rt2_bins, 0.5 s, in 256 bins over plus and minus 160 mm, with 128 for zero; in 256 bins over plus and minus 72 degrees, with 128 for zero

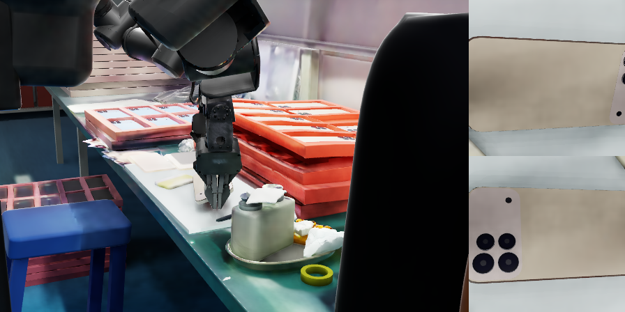R 225 -183 38, 9 28 -95, 95 -32 0, 3. L 290 8 40, -9 -29 -95, -95 30 0, 3. Camera -166 -1130 403, 40 88 -26, 91 -41 1

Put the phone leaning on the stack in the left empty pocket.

0 109 123 119 131 136 123 249 118 120 119 130 136 122 249
